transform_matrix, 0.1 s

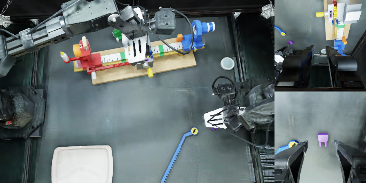R -55 -279 64, 18 2 -98, 10 -100 0, 49. L 127 -20 278, 3 -39 -92, 100 6 1, 20. Camera -171 13 885, 27 -1 -96, -3 -100 0
right matrix: 0.979 0.098 0.178 -0.055 0.096 -0.995 0.022 -0.279 0.179 -0.004 -0.984 0.064; gripper: 0.049
left matrix: -0.048 0.998 0.029 0.127 0.920 0.056 -0.387 -0.020 -0.388 0.008 -0.922 0.278; gripper: 0.020

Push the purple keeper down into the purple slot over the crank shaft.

right matrix: 0.985 0.091 0.146 -0.062 0.091 -0.996 0.011 -0.285 0.147 0.003 -0.989 0.058; gripper: 0.050
left matrix: -0.048 0.998 0.028 0.127 0.921 0.056 -0.386 -0.020 -0.387 0.007 -0.922 0.278
